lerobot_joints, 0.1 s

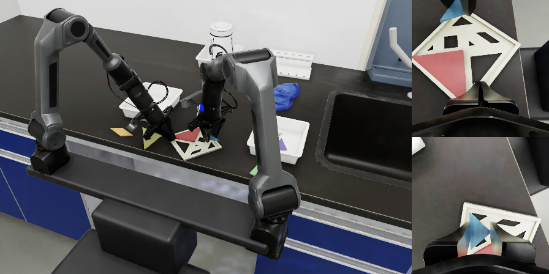R joints 42 119 -80 2 55 -23, 291 -43 48, -2 2 -100, -89 45 3, 27. L joints -21 109 -43 -70 32 -47, 263 82 24, 3 -57 -82, -100 1 -4, 0. Camera -515 -365 730, 72 30 -62, 39 -92 0
{"right_j1.pos": 42.4, "right_j2.pos": 118.9, "right_j3.pos": -79.6, "right_j4.pos": 2.3, "right_j5.pos": 55.0, "right_j6.pos": -23.2, "right_grip.pos": 32, "left_j1.pos": -20.8, "left_j2.pos": 109.4, "left_j3.pos": -43.4, "left_j4.pos": -69.8, "left_j5.pos": 31.6, "left_j6.pos": -47.3, "left_grip.pos": 0}

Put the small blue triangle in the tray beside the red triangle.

{"right_j1.pos": 41.9, "right_j2.pos": 122.5, "right_j3.pos": -89.1, "right_j4.pos": 2.6, "right_j5.pos": 60.0, "right_j6.pos": -17.4, "right_grip.pos": 28, "left_j1.pos": -20.2, "left_j2.pos": 110.1, "left_j3.pos": -43.7, "left_j4.pos": -70.1, "left_j5.pos": 32.1, "left_j6.pos": -47.0, "left_grip.pos": 0}
